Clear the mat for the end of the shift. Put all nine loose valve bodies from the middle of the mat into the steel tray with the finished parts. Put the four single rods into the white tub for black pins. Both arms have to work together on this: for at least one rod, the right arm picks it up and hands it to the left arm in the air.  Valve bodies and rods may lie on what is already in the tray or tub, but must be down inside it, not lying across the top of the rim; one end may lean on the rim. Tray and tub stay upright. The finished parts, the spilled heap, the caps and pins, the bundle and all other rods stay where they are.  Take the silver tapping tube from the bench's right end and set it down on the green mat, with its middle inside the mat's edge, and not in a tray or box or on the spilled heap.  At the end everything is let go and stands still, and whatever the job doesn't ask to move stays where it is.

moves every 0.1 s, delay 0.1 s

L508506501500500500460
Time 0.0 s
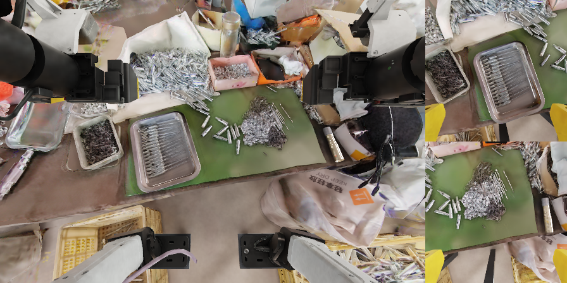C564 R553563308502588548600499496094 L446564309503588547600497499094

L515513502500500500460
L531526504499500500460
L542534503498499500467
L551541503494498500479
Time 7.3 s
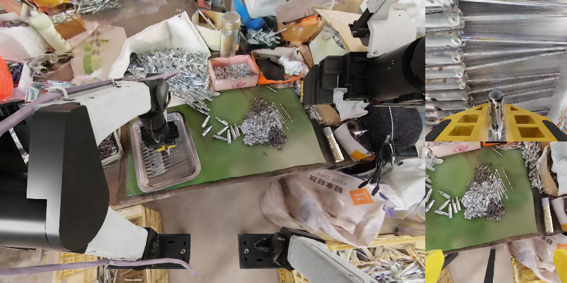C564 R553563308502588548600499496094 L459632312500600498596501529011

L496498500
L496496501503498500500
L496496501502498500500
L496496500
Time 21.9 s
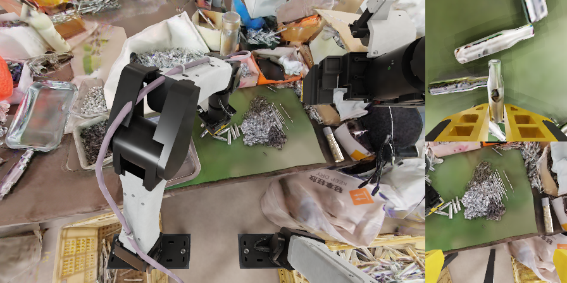C564 R553563308502588548600499496094 L499633328497600493577506563011

L470460503507512497500
L448466498507515496500
L432474491506517497500
L424481487505519498500
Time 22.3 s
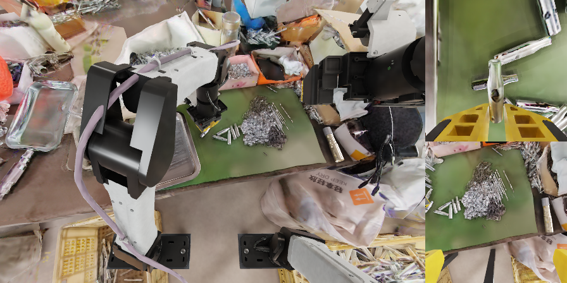C564 R553563308502588548600499496094 L492627327498600493581506558011

L423484487506521498500
L434487488506523498500
L444489490506524499500
L460501493506521499500
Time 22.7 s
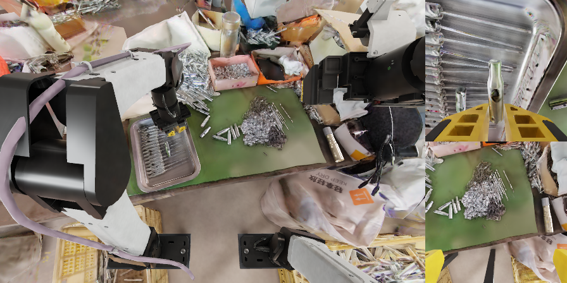C564 R553563308502588548600499496094 L467626322500600493588503547011

L471513495505516500500
L483516496504511500500
L491514496503508500500
L495507498503505500500
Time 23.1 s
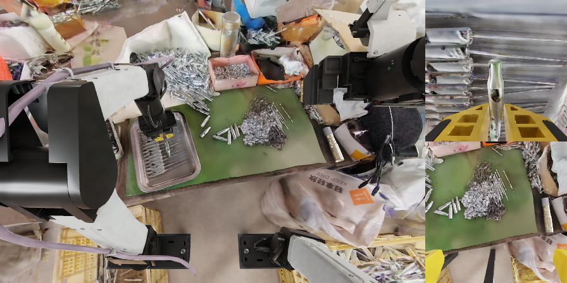C564 R553563308502588548600499496094 L457632320501600497594501533011

L495501498502503500500
L495498499
L495497500
L495497499
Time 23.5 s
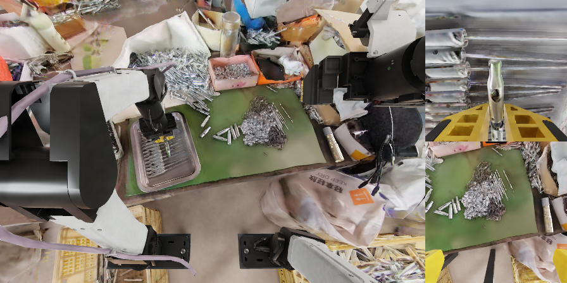C564 R553563308502588548600499496094 L456633320501600497595500530011

L495497499
L497496500
L498496500
L498496500
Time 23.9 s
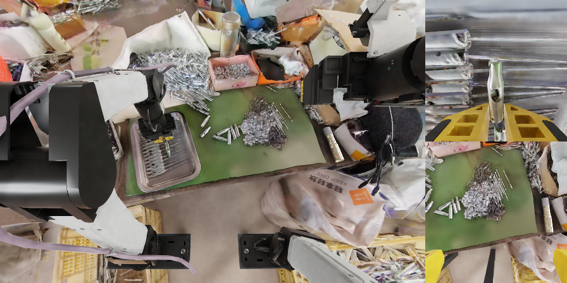C564 R553563308502588548600499496094 L456634320501600497595500530011

L499496500
L500496501
L501496502
L501497502
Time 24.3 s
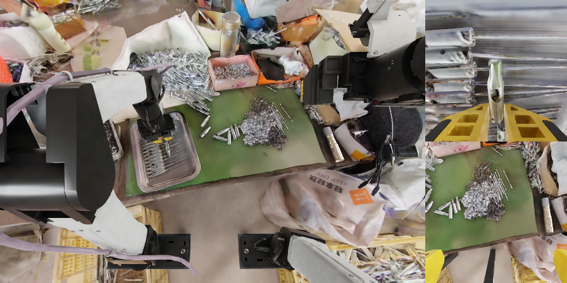C564 R553563308502588548600499496094 L455634319501600498595500530011

L501497501
L501498501
hold
hold
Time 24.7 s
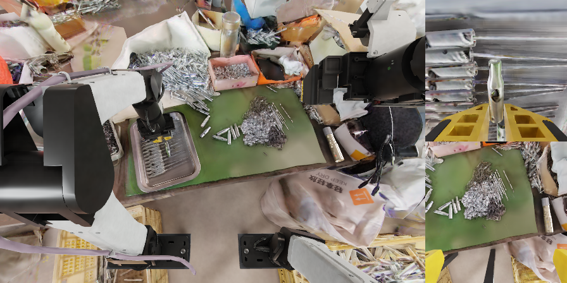C564 R553563308502588548600499496094 L455633319501600499595500530011

hold
L501491501500500500514
L500483501500500500511
L506471504501507500506
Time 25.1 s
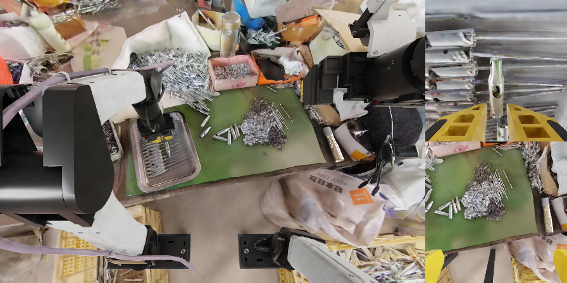C564 R553563308502588548600499496094 L455632319501600498595500530020

L512463510503514500500
L523468515505527500500
L533477516505539500500
L548488515504546500500
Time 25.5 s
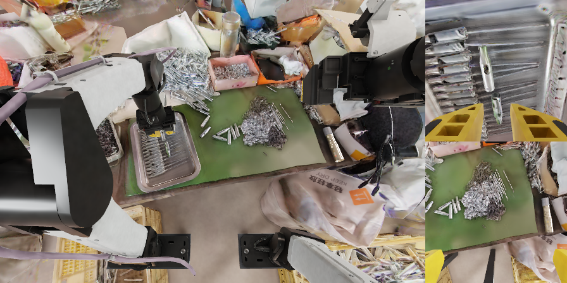C564 R553563308502588548600499496094 L459623320500600499599500515023

L557494516503550500500
L565498518502551501500
L568504518500551501500
L564509515499550502500
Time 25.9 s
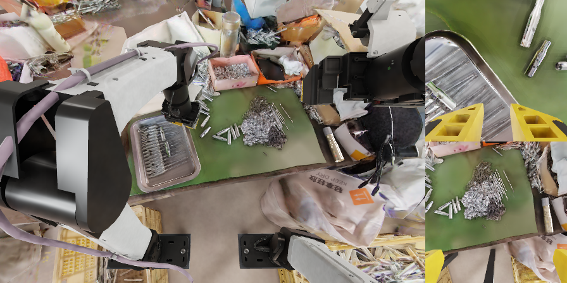C564 R553563308502588548600499496094 L478619326502600506594501465023

L559510513499550502500
L550517509499543502500
L545524506499537502500
L533529500498524502500
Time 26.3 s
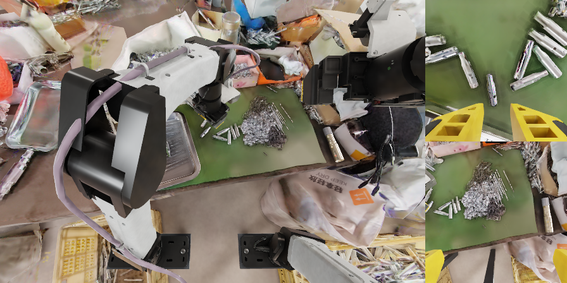C564 R553563308502588548600499496094 L497621329503600506567502426023

L526529501498514501500
L514521501498507501500
L507516500498503501500
L505512500498502501500
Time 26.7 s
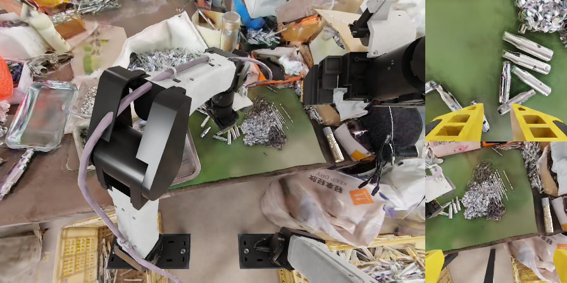C564 R553563308502588548600499496094 L503626329503600506555503417023

L504512499497502501500
L504512499497502501500
L504512499497502501500
L504510499
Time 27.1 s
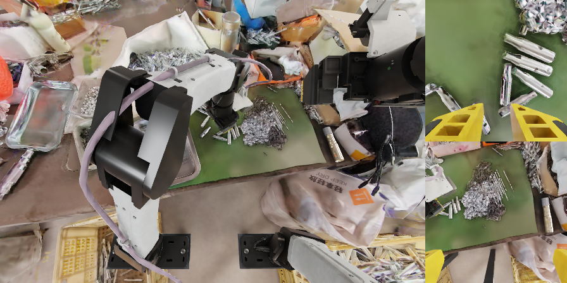C564 R553563308502588548600499496094 L503627329502600505555503416023

L504505500
L503499502
L502497502
L501498502
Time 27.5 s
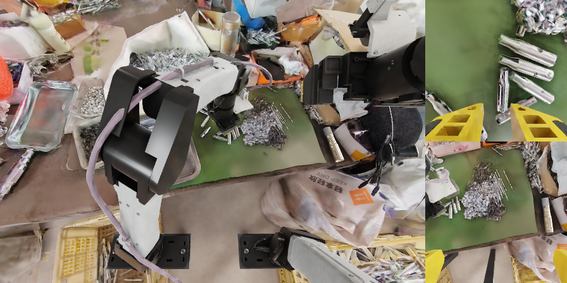C564 R553563308502588548600499496094 L504629329502600504554502416023

hold
hold
hold
hold
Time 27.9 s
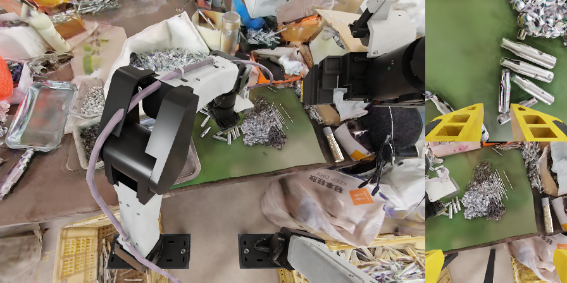C564 R553563308502588548600499496094 L504629330502600504554502416023

L500505497499502501500
L501509496498505501500
L500514495496505502500
L500518494495504503500
L499517494495503503500
L499514496497502502500
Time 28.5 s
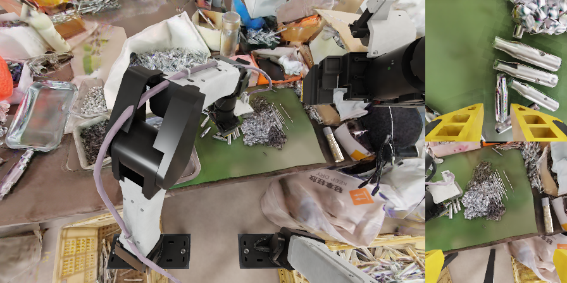C564 R553563308502588548600499496094 L504634328500600500550500413023

L500508498
L499506498499500501500
L499504498
L499504498
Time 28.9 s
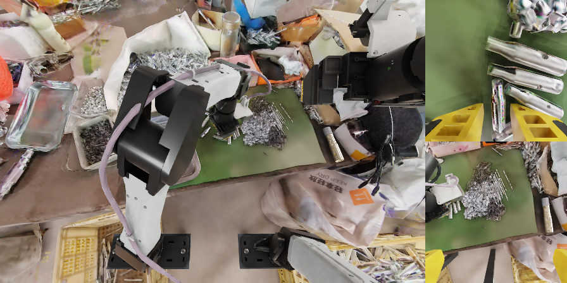C564 R553563308502588548600499496094 L504636328498600498549499413023

L499502498499500500495
L499502498499500500495
L499502498499500500494
L499502498499500500494
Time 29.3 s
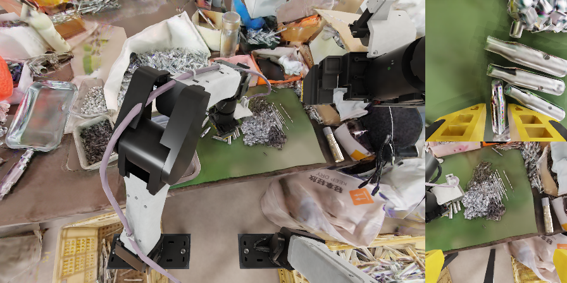C564 R553563308502588548600499496094 L504636328498600498549499413018

L499502498499500500494
L499502498499500500495
L499502498499500500495
L500502498499500500495
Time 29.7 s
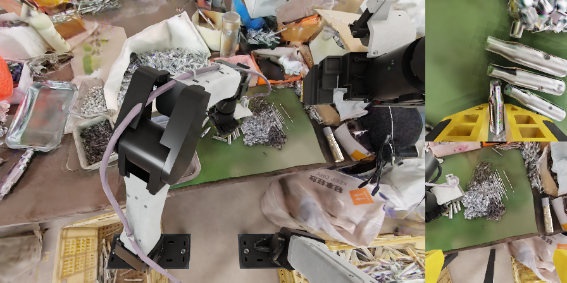C564 R553563308502588548600499496094 L504636328498600498549499413011

L500502498499500500495
L500502498499500500507
L500502499
L500502499
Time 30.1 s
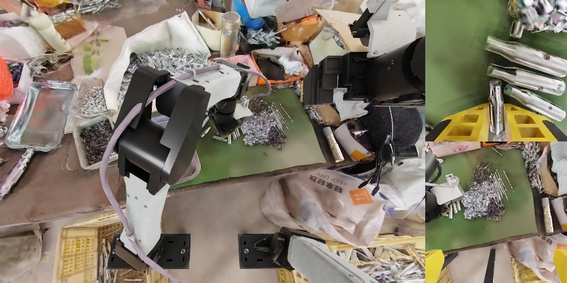C564 R553563308502588548600499496094 L504636328498600498549499413011

L500493499
L500484499
L499471501500497500500
L499458506503494498500
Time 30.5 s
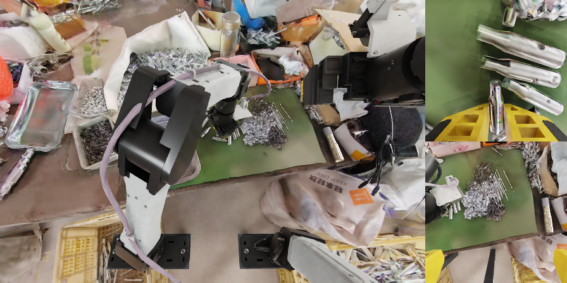C564 R553563308502588548600499496094 L503635326497600494549496413011

L491457509506481498500
L483458509507468498500
L466462510508456498500
L453466510509449498500
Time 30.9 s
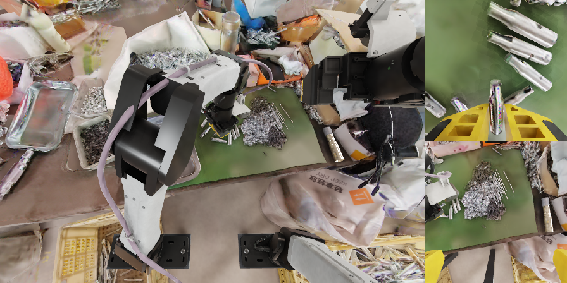C564 R553563308502588548600499496094 L500629325496600491562496422011

L438474505508445499500
L431481502507445500500
L432483501506445500500
L434483501506445500500
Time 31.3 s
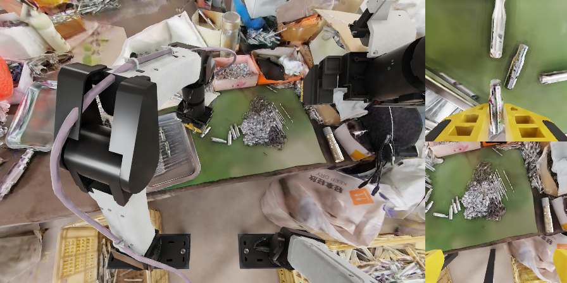C564 R553563308502588548600499496094 L480626325498600492593499464011

L446488502507448501500
L456493502507451501500
L470504501506464501500
L478512500505475501500
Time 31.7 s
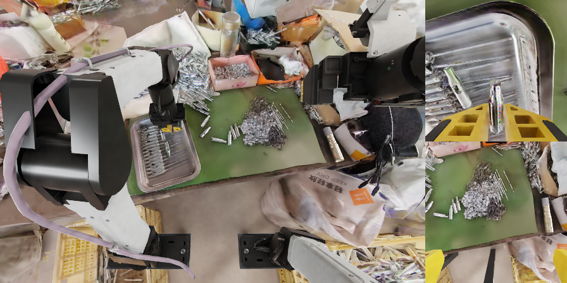C564 R553563308502588548600499496094 L463627325500600494599501513011

L487512500505485501500
L492510500504491501500
L495503501503494501500
L495498501502495501500
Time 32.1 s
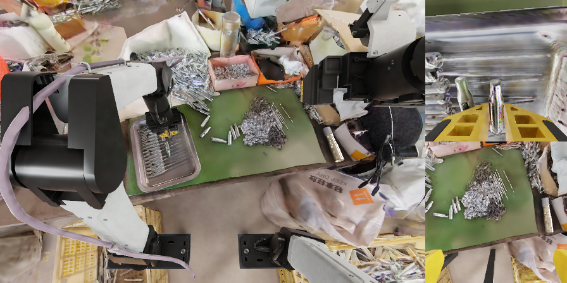C564 R553563308502588548600499496094 L460633324501600496597500526011

L495496502502495501500
L495496502502496501500
L495496502502496501500
L495496502502496501500
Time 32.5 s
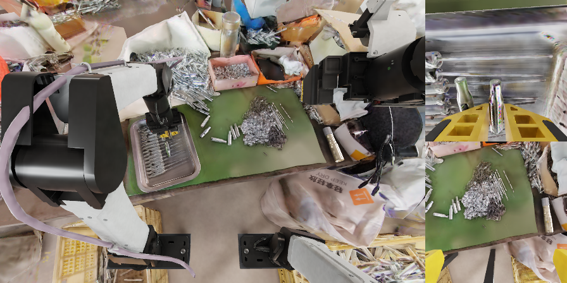C564 R553563308502588548600499496094 L460634324500600496596500527011

L495496502502497501500
L496496502502498501500
L498497501
L499497501
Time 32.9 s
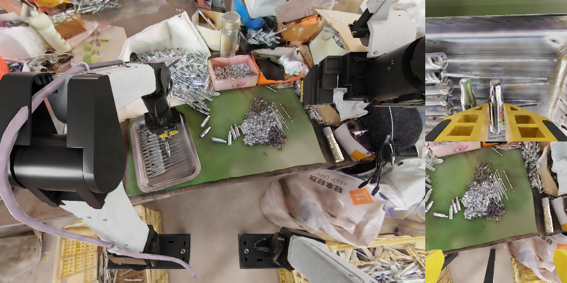C564 R553563308502588548600499496094 L459634325501600497596500530011

L499496500
L499496501
L499496501
L499496501
L499497501
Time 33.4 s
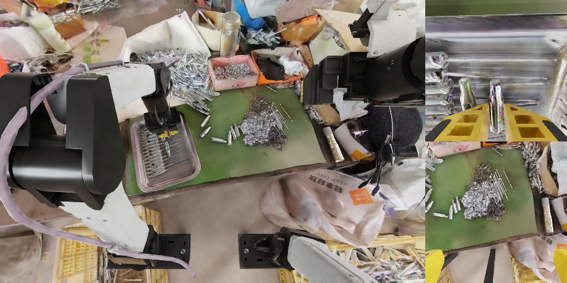C564 R553563308502588548600499496094 L459634324501600497595500530011

hold
hold
hold
hold
L500496500500500499514
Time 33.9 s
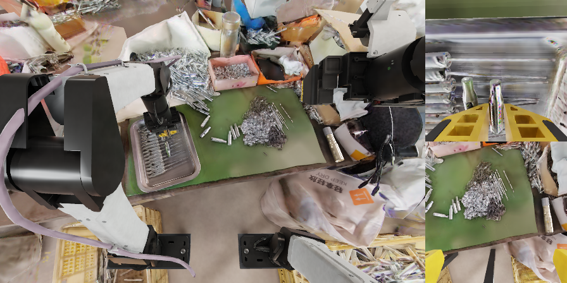C564 R553563308502588548600499496094 L459633325500600498595501530011

L500492500500500499506
L501485501501502500500
L502479502501503500500
L506475505502513500500
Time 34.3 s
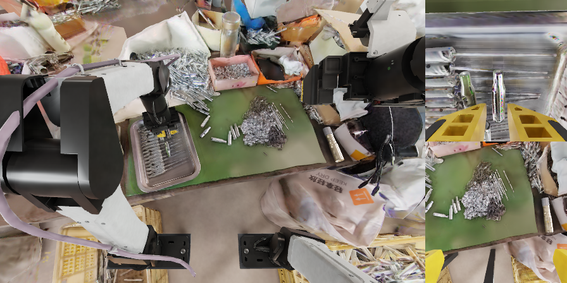C564 R553563308502588548600499496094 L459631324500600497595501530018

L509473508504522499500
L515477508504536500506
L520480506503546500506
L528486505503554500500
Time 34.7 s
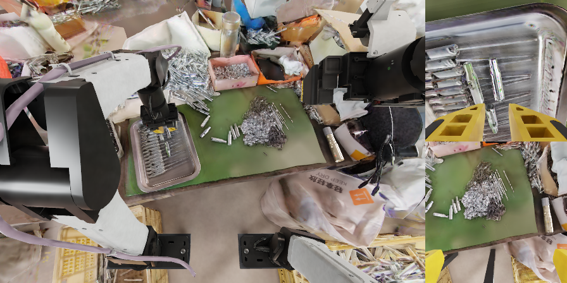C564 R553563308502588548600499496094 L460625324500600499599501511021

L531489504503557500500
L537492503503558500500
L541493503503558500500
L546494503503558500500
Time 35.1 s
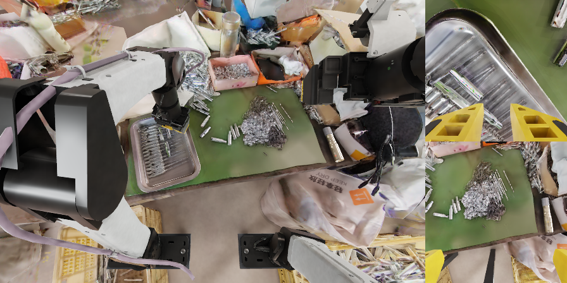C564 R553563308502588548600499496094 L469623323499600500591501459023

L548494503503558500500
L547495503503558500500
L545497503502558500500
L541501503502558500500
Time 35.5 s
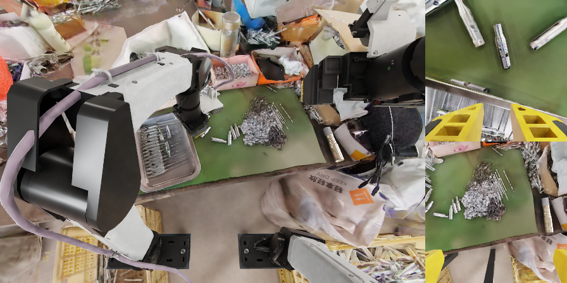C564 R553563308502588548600499496094 L482621322500600502555502417023

L537506502501558501500
L534514500500553501500
L532518500499548501500
L529521499499536501500
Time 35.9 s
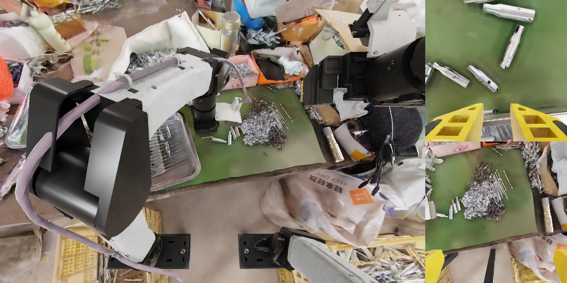C564 R553563308502588548600499496094 L492621322501600505506505400023

L527524497498526500500
L522523496498516500500
L516524493496509501500
L510521492495506501500
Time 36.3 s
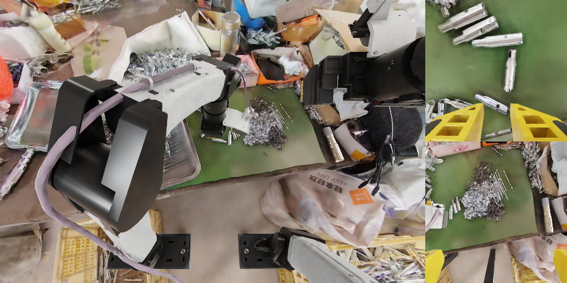C564 R553563308502588548600499496094 L499624323503600508482509402023

L507519492495504501500
L506517493495504501500
L506516493495504501500
L506516493495504501500
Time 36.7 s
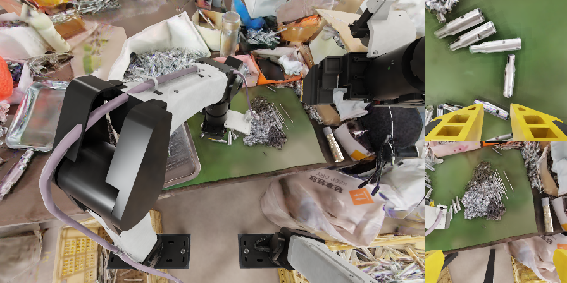C564 R553563308502588548600499496094 L499625323503600508481508402023

L506516493495504501500
L505512494496503501500
L504507496498502500500
L503502498
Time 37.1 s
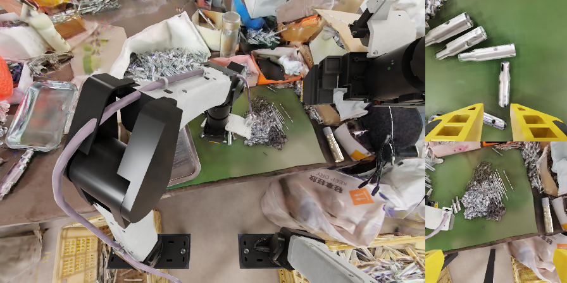C564 R553563308502588548600499496094 L500629322501600505478505402023

L502501499
hold
hold
hold
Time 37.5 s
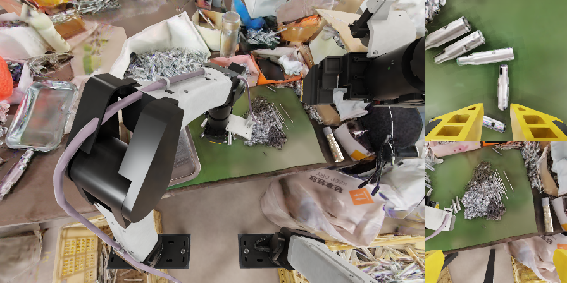C564 R553563308502588548600499496094 L501629322501600504478504403023

hold
L499504499498500500500
L499508499497501501500
L498513498496501502500
L498514498496500502500
L498513498497500502500
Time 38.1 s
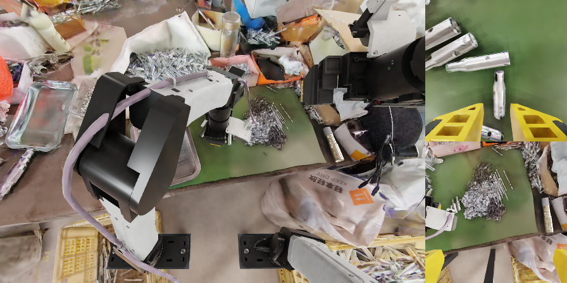C564 R553563308502588548600499496094 L501633321500600500477500403023

L498511498497500502500
L498508499
L498506499
L499502500
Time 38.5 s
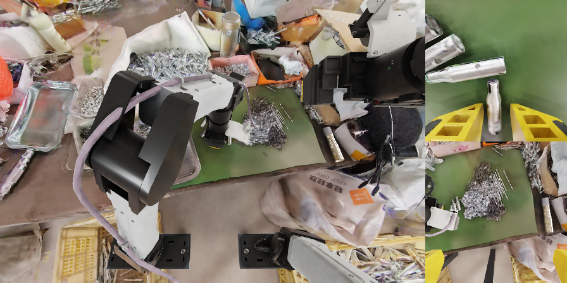C564 R553563308502588548600499496094 L500636320498600497477497403023

L499502500
L499502500499500501495
L499502500499500501495
L499502500499500501494
L499502500499500501494
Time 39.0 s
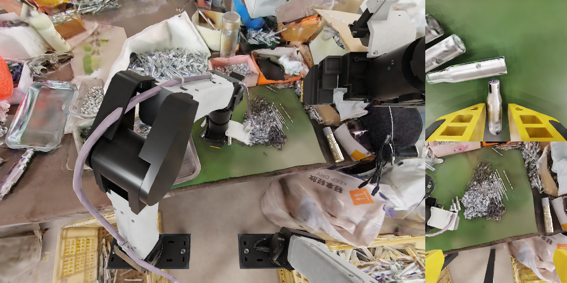C564 R553563308502588548600499496094 L500636320498600497477497403018

L499502500499500501494
L499502500500500500495
L499502500500500500495
L498502499499500501495
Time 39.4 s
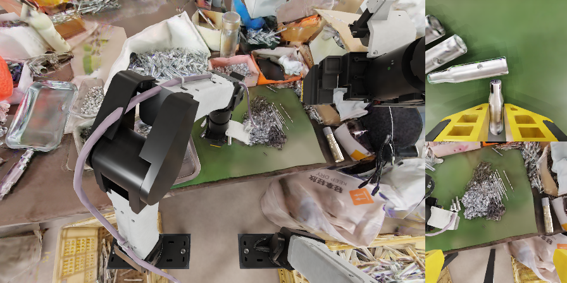C564 R553563308502588548600499496094 L500636320498600497477497403012

L498502499499500501495
L499502499499500501495
L499502500500500500507
L499498500
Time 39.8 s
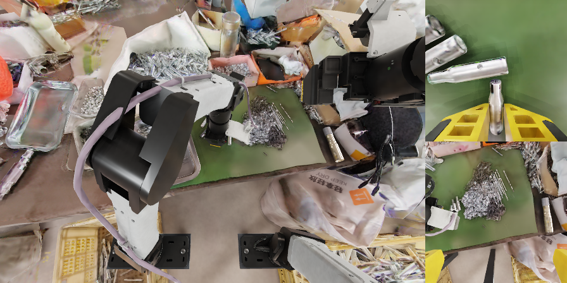C564 R553563308502588548600499496094 L500636320498600497477497403011

L499494499
L499487499
L500479501
L500471504501496499500
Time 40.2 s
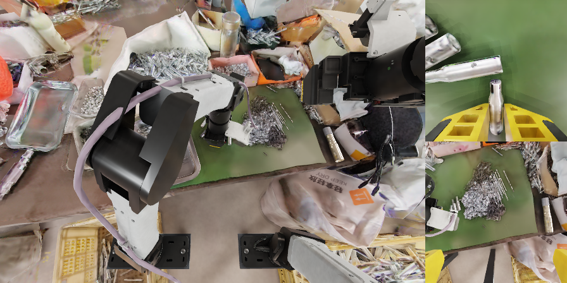C564 R553563308502588548600499496094 L499636319497600495476494403011

L502464509504492498500
L499463509506481498500
L495462508507471498500
L490463507508459498500
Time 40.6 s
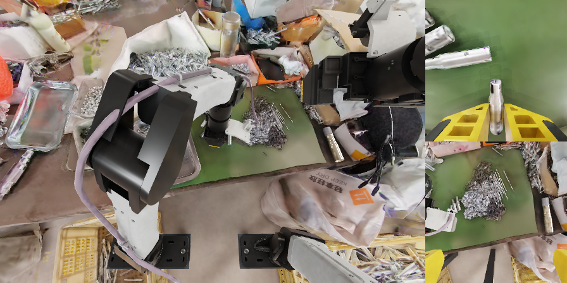C564 R553563308502588548600499496094 L499632317495599491480490402011

L485461509510451497500
L478466507510446498500
L473473501507444498500
L467480495505443499500
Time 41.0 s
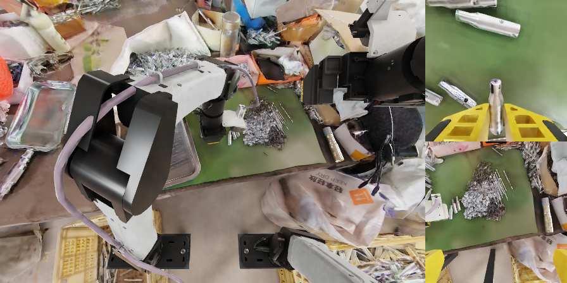C564 R553563308502588548600499496094 L495627318497600493520494402011

L463483494505442499500
L460482494506443499500
L460481496508443499500
L463482497508443500500
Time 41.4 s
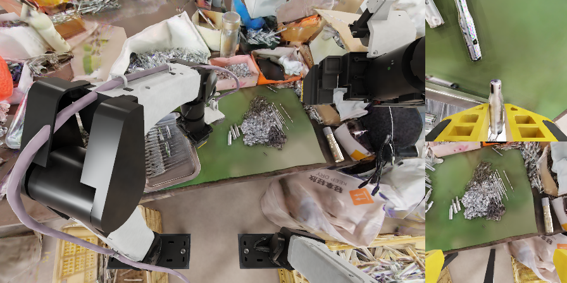C564 R553563308502588548600499496094 L481626313498600491572496431011

L466484497507444500500
L470487498507444500500
L472489498507444500500
L477493499507448501500
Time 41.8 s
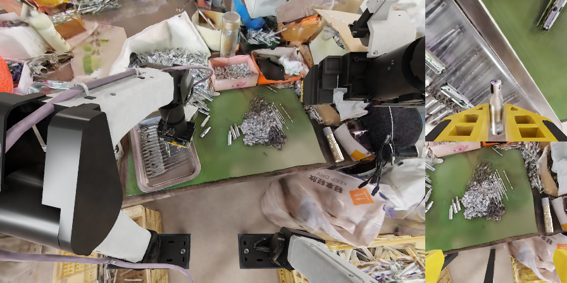C564 R553563308502588548600499496094 L471626311500600493597499478011

L480497500506453501500
L484502500506464501500
L486505501506473500500
L490505501505483500500
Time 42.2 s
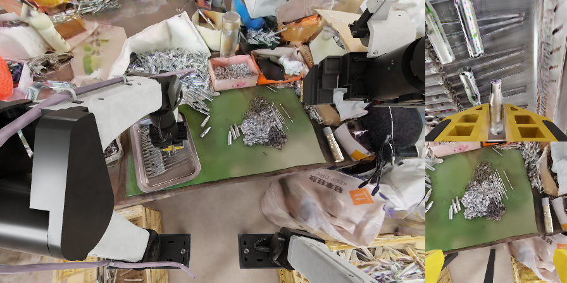C564 R553563308502588548600499496094 L466629310500600494599501515011

L493504502505489500500
L495502503504493500500
L496502502504494501500
L495500502503495501500
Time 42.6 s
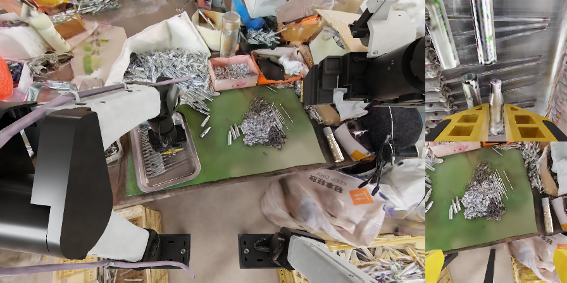C564 R553563308502588548600499496094 L465633310501600497597500526011

L495498501502496501500
L495496502502496501500
L495496502502496501500
L495495502503496501500
